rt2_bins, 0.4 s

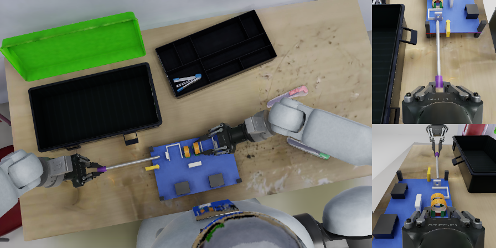R 275 -28 54, -1 82 -57, 100 1 0, 33. L 274 270 46, 0 -50 -86, -100 0 0, 16. Camera 95 49 1343, 20 -4 -98, -21 -98 0

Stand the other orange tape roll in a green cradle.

0 128 128 123 128 128 128 255 128 128 128 128 128 128 255
